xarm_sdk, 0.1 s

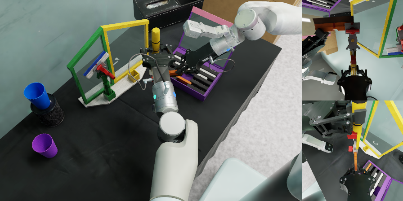R 477 -57 156, 51 54 -67, 73 -68 0, 10. L 531 6 288, 73 -68 9, 68 73 0, 22. Camera 213 419 840, 33 -40 -86, -78 -63 0
right.set_servo_cartesian([477.0, -56.5, 156.2, 179.7, -48.0, 47.3])
right.set_gripper_position(119)
left.set_servo_cartesian([530.7, 6.3, 287.8, 1.9, 84.8, -41.1])
left.set_gripper_position(266)

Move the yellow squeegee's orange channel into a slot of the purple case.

right.set_servo_cartesian([459.3, -76.6, 155.1, 179.9, -48.0, 47.2])
right.set_gripper_position(0)
left.set_servo_cartesian([530.8, 6.6, 287.7, 2.1, 84.8, -40.8])
left.set_gripper_position(0)
